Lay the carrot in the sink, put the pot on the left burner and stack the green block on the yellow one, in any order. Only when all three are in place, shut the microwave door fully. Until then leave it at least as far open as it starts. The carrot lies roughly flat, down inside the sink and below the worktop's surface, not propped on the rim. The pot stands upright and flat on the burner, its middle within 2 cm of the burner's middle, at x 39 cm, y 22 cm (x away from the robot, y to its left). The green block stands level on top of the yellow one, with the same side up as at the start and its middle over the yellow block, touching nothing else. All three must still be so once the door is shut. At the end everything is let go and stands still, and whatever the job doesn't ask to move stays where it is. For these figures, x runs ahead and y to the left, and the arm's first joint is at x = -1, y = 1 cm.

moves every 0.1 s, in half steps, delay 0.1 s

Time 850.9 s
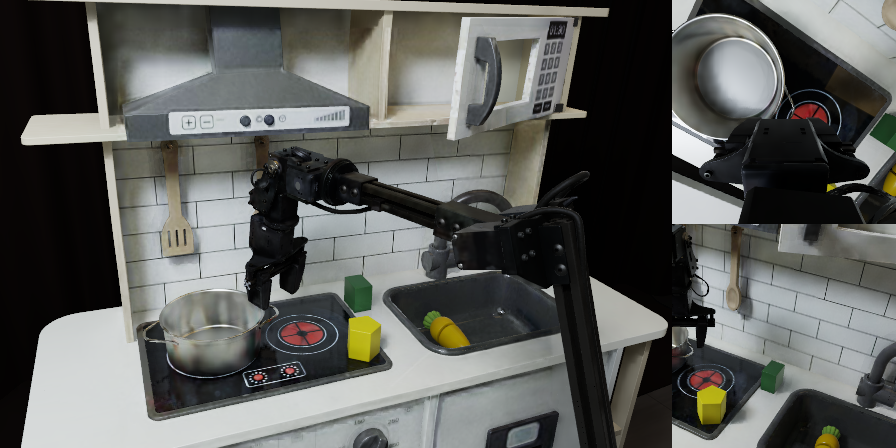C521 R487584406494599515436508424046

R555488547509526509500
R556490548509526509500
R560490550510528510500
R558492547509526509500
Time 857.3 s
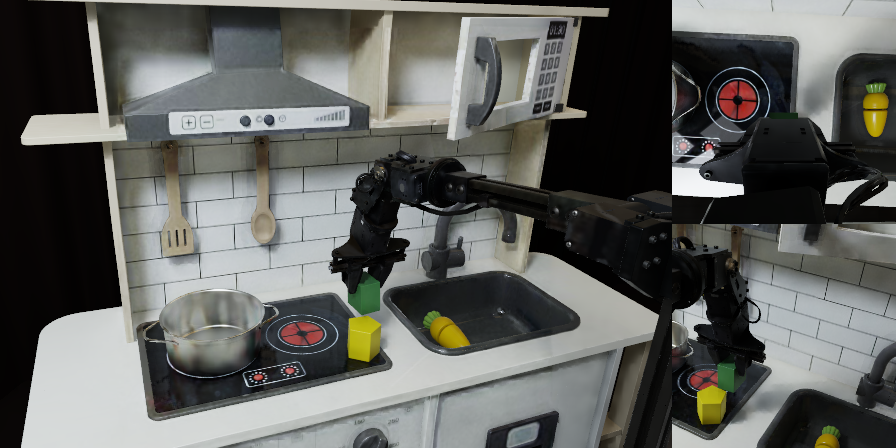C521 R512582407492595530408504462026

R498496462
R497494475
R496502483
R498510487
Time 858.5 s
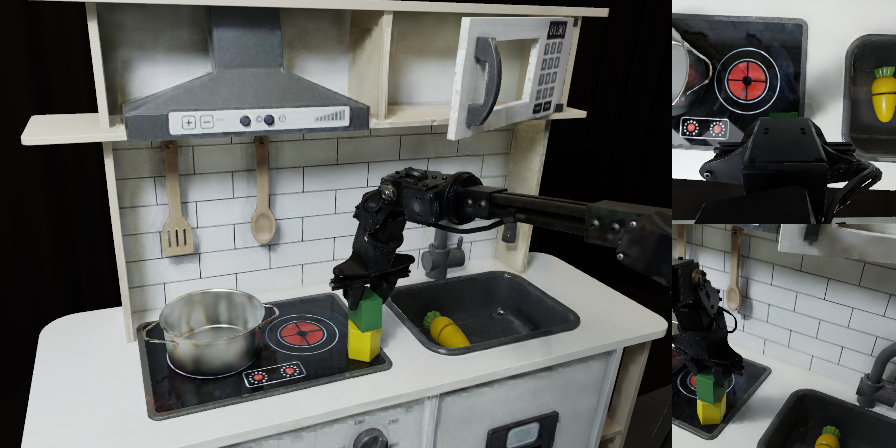C521 R512583401490594533407503462029

R500512493499500498517
R499506498
R499504498
R498504497
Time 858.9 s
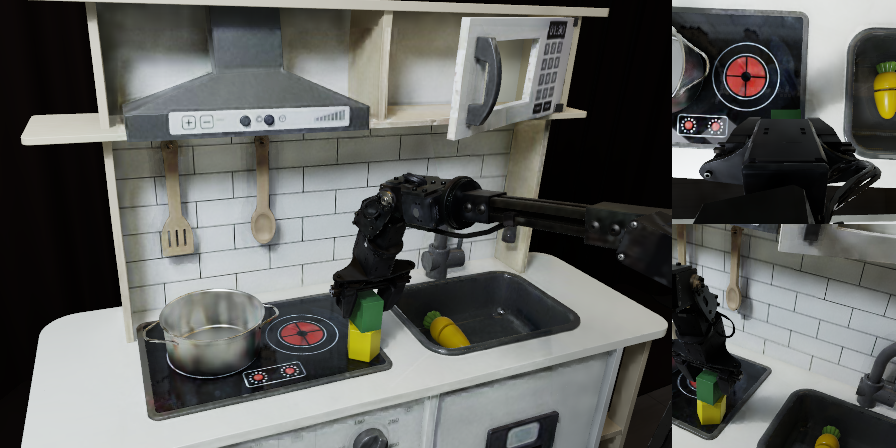C521 R512584400490594533407504462046

hold
hold
hold
hold
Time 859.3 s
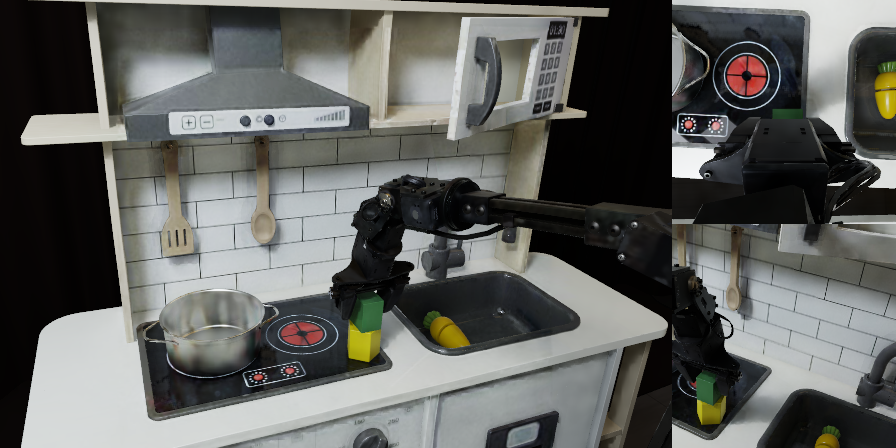C521 R512585400490594533408504462046

hold
R500476500
R501452502
R513430493507500503500
R524420485512500506500
R546412472521502509500
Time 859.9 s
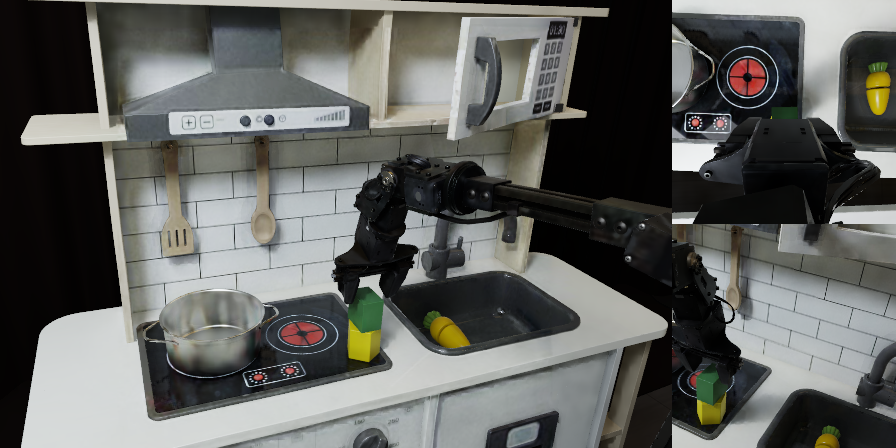C521 R514576398491594534407504464046

R564410466530504511500
R575410461531504512500
R578412464531506512500
R579406476532508514460
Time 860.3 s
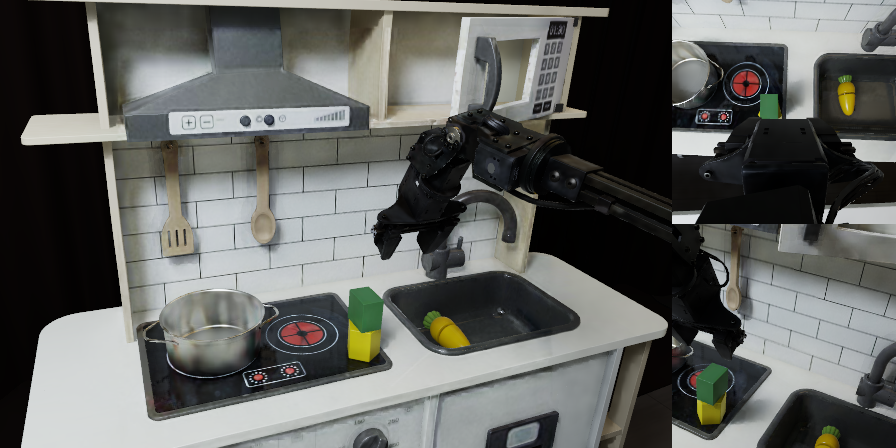C521 R525558392483583553406503465046

R577404484531508512460
R572404498531508512469
R569400507532508514488
R566404520529510513500
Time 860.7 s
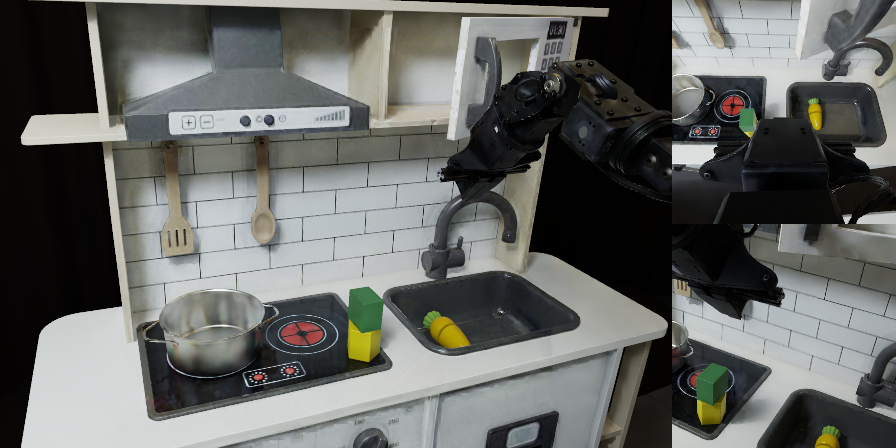C521 R538540392479570569405503468000

R563406526528512512500
R549428527521510509500
R539448524515508504500
R522478517506504501500
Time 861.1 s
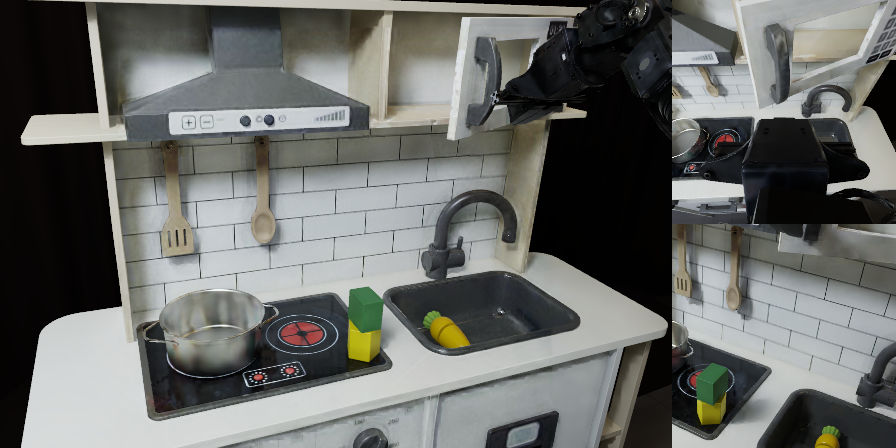C521 R547523395477554581404501472000

R510494507
R505500504
R504500502
R504498502
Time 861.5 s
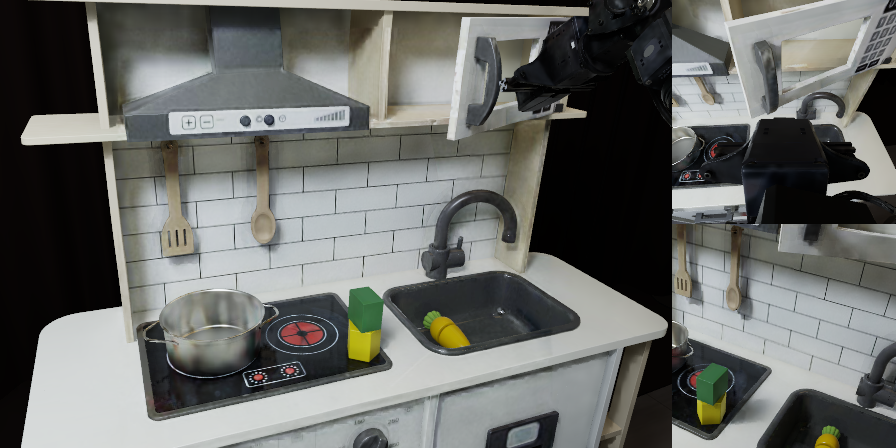C521 R548522396478553582404500473000

hold
hold
hold
hold
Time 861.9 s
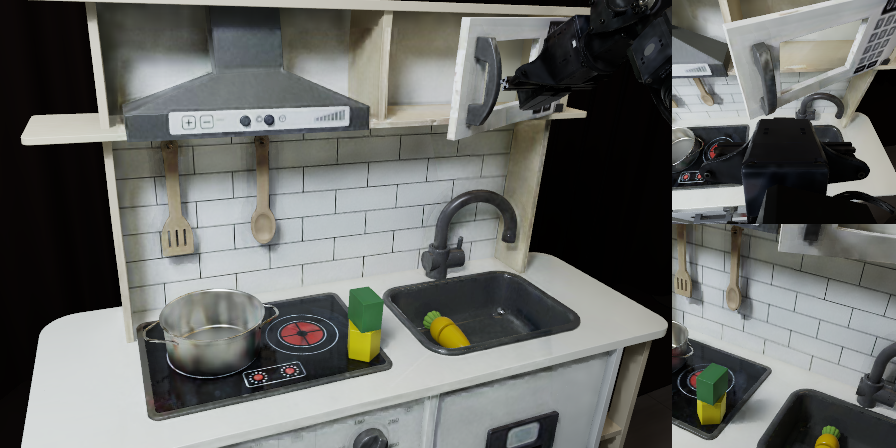C521 R549522396478553582404501474000

hold
R487500512
R473500524
R454502535
R444500542
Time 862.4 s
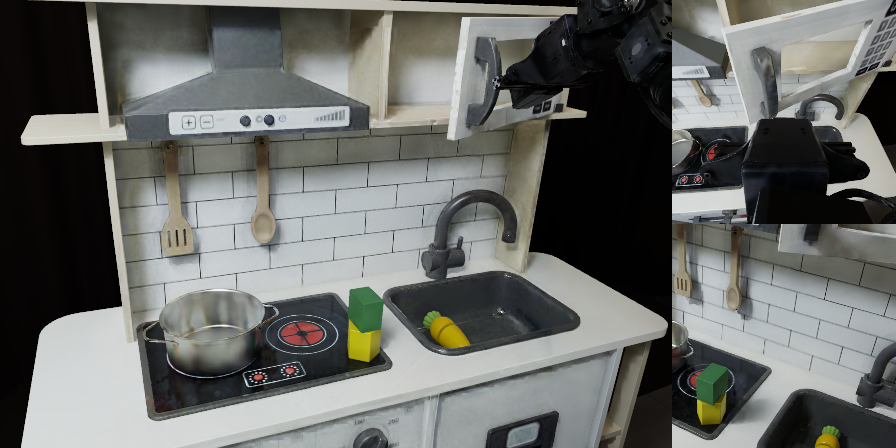C521 R546522400480554582403501475000

R438500547
R436502551
R456504534
R464504533
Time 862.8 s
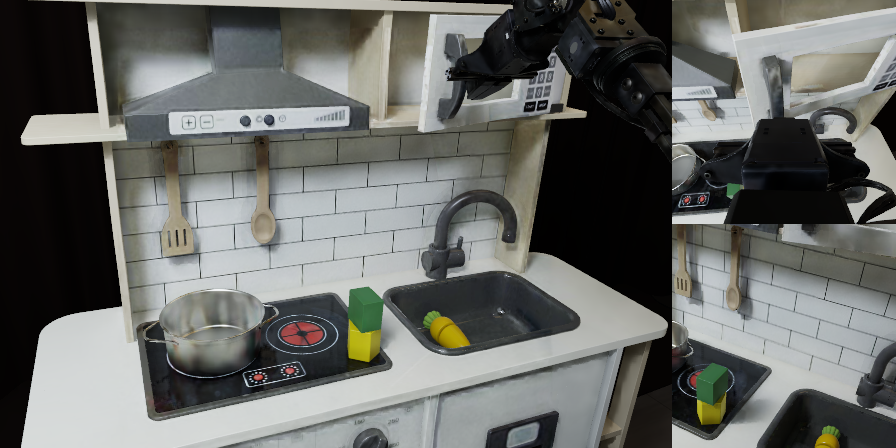C521 R536522409479555581404502474000

R466498534
R463500534
R468504530
R474502526
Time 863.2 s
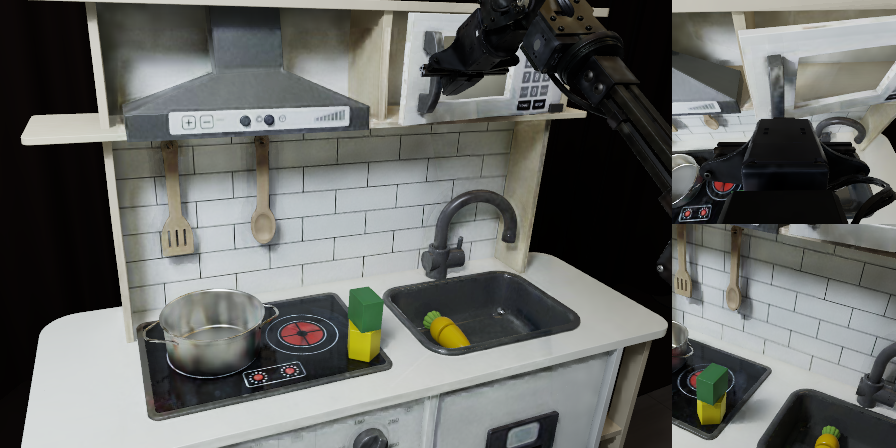C521 R532521415479554581403502474000

R478502521
R482502516
R485500513
R487500509
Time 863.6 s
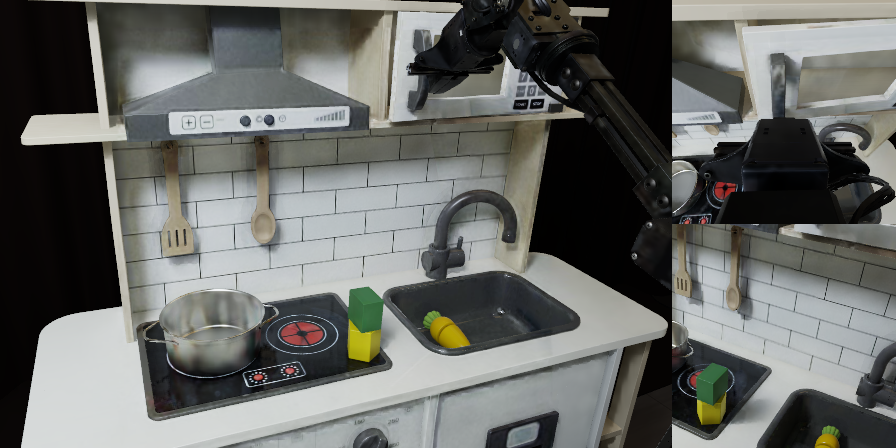C521 R529522418479555581404502474000

R486500508
R484500509
R484500512
R486498508
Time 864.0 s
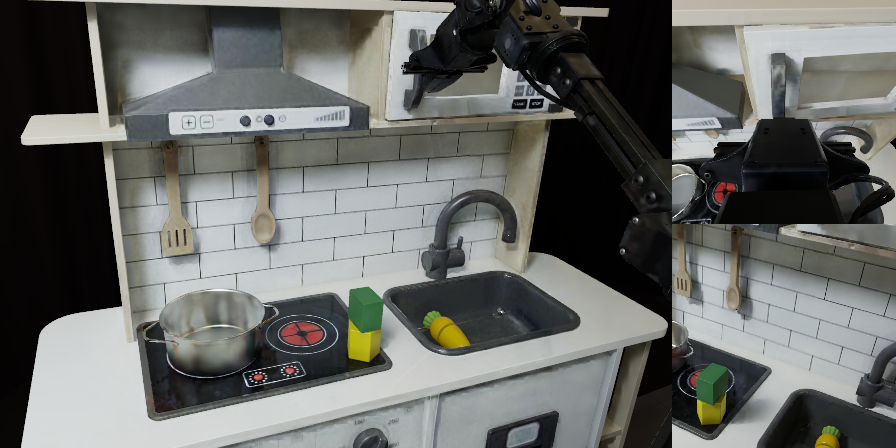C521 R528521420479554581404502474000

R491500504
R492500499
R494502499
R494500499
R492500499
R494500499
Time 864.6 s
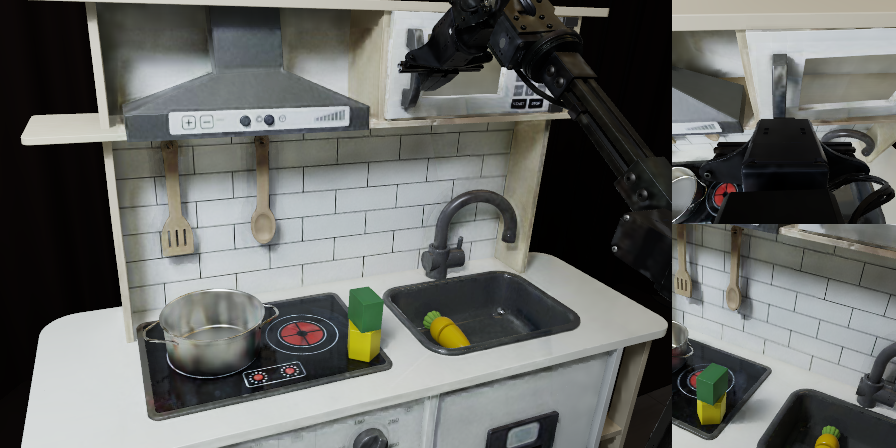C521 R528521421479554581403502474000

R494500499
R494500499
R496500498
R496500498
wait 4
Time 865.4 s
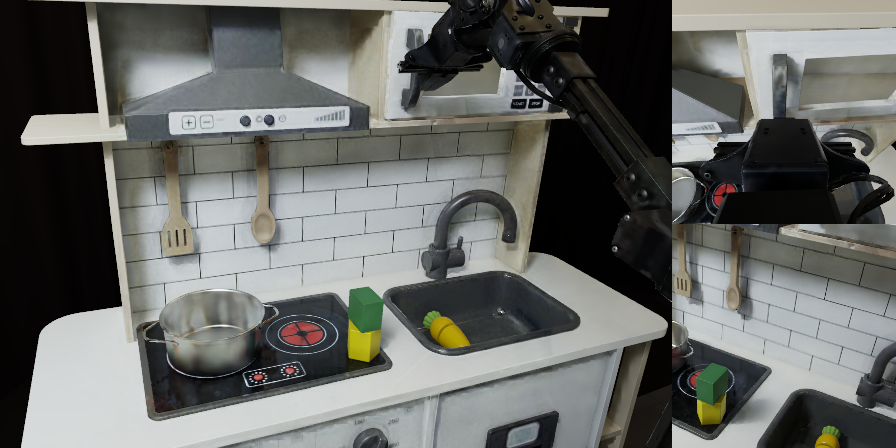C521 R528521421479554582403502474000

hold
R506498484501500502540
R514498468501500502540
R520504459499500498540
R526496457502502499522
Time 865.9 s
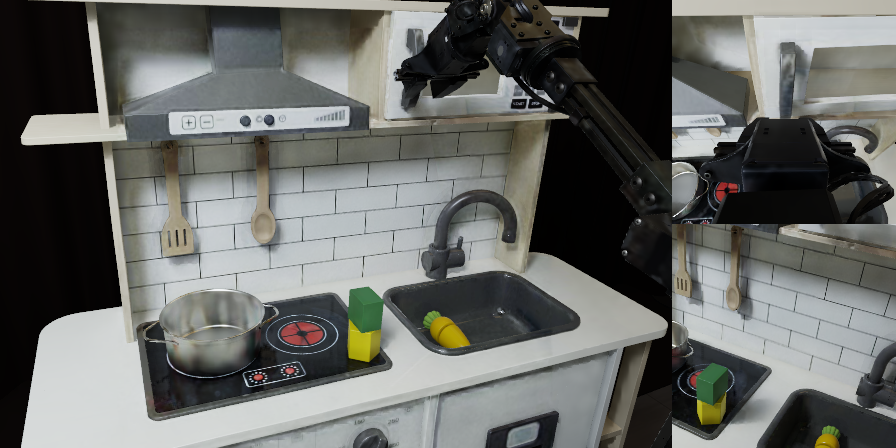C521 R527523417478555581404502473044

R524496461503502500508
R521498470
R517498478
R514498482
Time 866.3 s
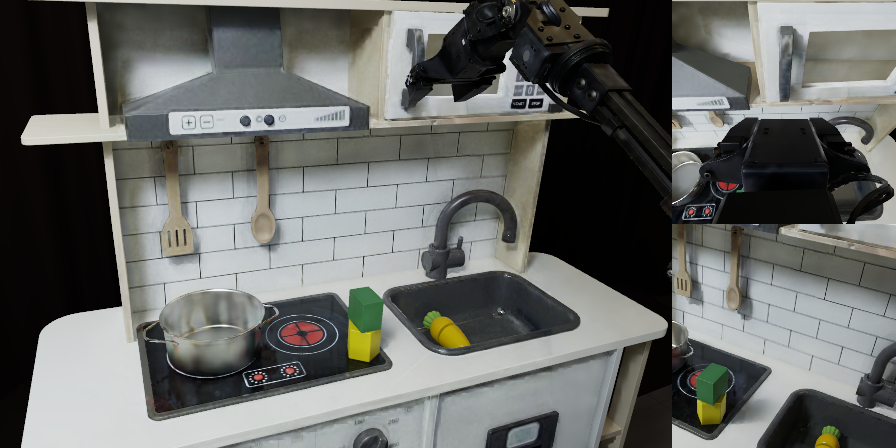C521 R530523412478554581404502472052

R514500482
R514502482
R516500481
R516500481
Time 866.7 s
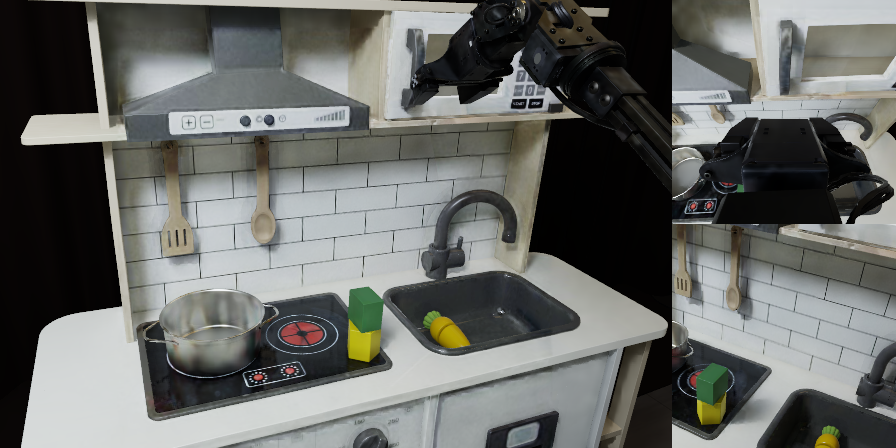C521 R531523409477554581404502472052

R514500485
R511500492
R509500496
R508500497
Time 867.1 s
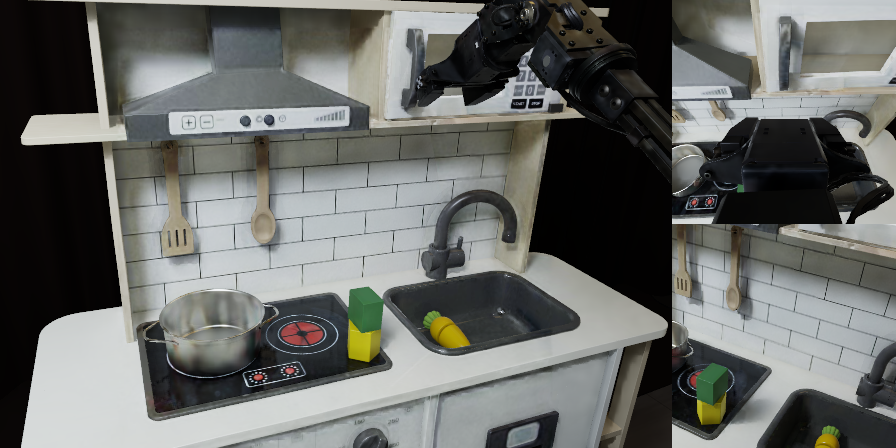C521 R531523408477553581404502472052

R509500496
R509500496
R506500498
R506500501
R504500499
hold
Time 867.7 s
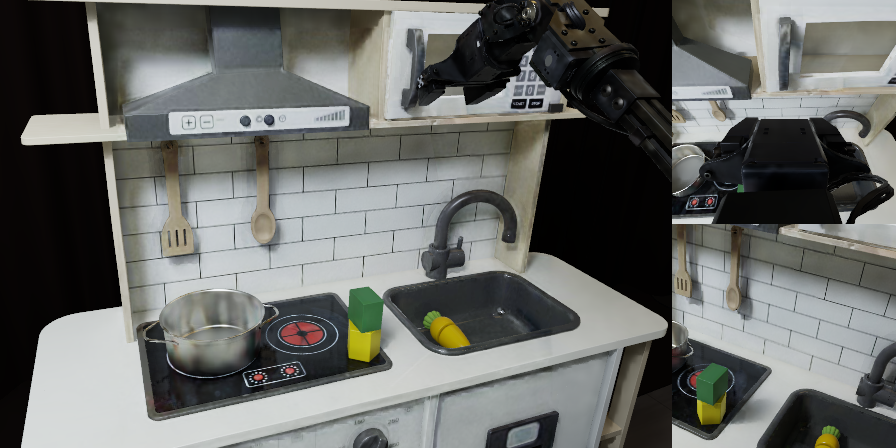C521 R531523407477553582404502472052

hold
hold
hold
hold
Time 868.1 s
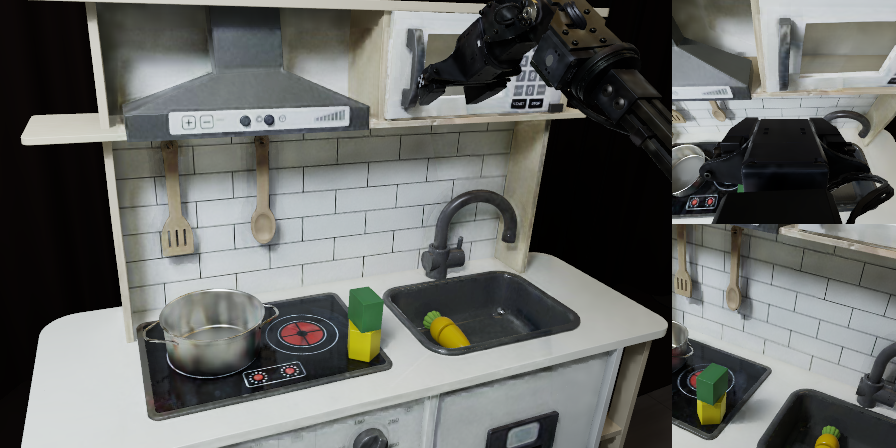C521 R531523407477553582404502472052

hold
hold
hold
hold
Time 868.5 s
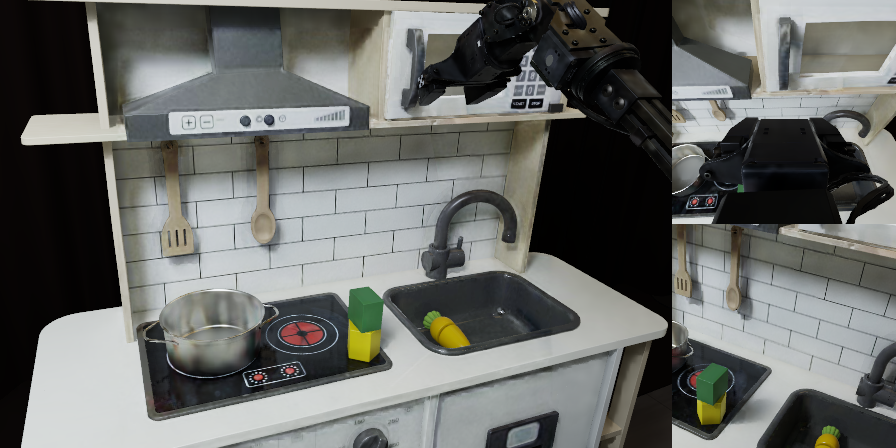C521 R531523407477553582404502472052

hold
hold
hold
hold
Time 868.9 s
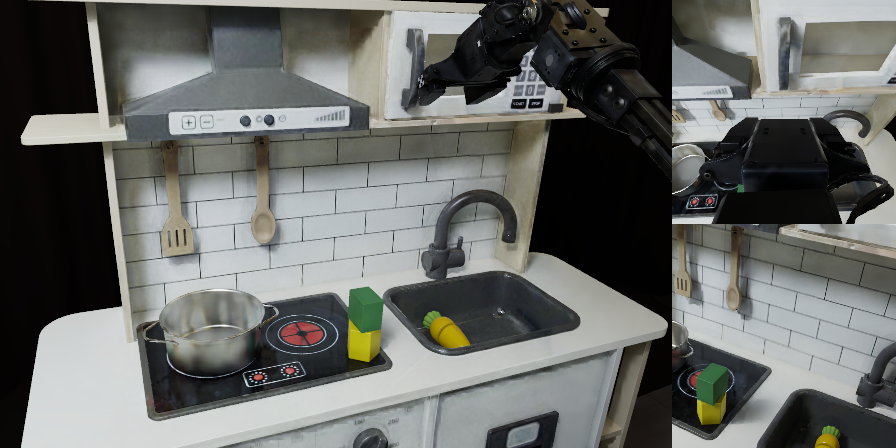C521 R531523407477553582404502472052

done
